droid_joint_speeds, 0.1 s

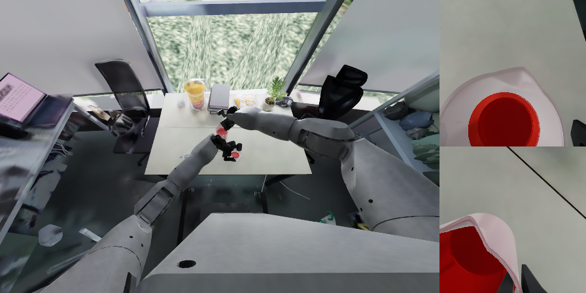R joints -63 -19 95 62 -83 -50 -11, 674 10 127, 21 17 -96, 65 -76 1, 6. L joints 17 19 -43 -79 -19 13 65, 480 -49 84, -10 -63 -77, -99 16 0, 89. Torso joints -100. Base. Camera 160 62 874, 44 -1 -90, 0 -100 1

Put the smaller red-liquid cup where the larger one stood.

[0.00, 0.00, 0.00, 0.00, 0.00, 0.00, 0.00, 0.96, 0.00, -0.01, 0.00, 0.01, 0.00, -0.01, 0.00, 0.00, 0.000, 0.000, 0.000, 0.00]
